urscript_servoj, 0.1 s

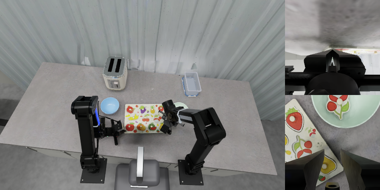R joints 22 100 42 -18 13 -128, 296 -178 75, 28 -11 -96, -53 -85 -6, 29. L joints 2 128 21 40 54 67, 226 123 16, 23 -80 -55, 96 27 0, 0. Camera -104 19 1037, 52 -1 -86, 2 -100 2
servoj([0.3831, 1.7381, 0.7343, -0.3088, 0.2288, -2.2321]) # right
rq_move(174) # right
servoj([0.0357, 2.2265, 0.3586, 0.6896, 0.9465, 1.1608]) # left
rq_move(255) # left

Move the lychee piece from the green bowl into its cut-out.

servoj([0.2293, 1.7585, 0.8464, -0.4310, 0.0984, -2.3910]) # right
rq_move(171) # right
servoj([0.0336, 2.2282, 0.3525, 0.6833, 0.8732, 1.1566]) # left
